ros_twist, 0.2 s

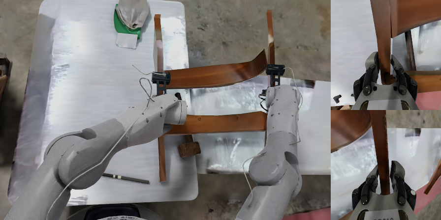R 645 -632 143, 54 -42 -73, -19 -90 38, 27. L 560 -124 125, 52 -2 -85, 1 -100 2, 29. Camera 154 13 1002, 39 -17 -91, 0 -98 18

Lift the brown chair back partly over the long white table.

right_twist: {linear: {x: -0.001, y: -0.003, z: -0.030}, angular: {x: 0.00, y: 0.00, z: 0.00}}
right_gripper: {position: 0.000}
left_twist: {linear: {x: 0.000, y: 0.001, z: -0.032}, angular: {x: 0.00, y: 0.01, z: 0.00}}
left_gripper: {position: 0.000}
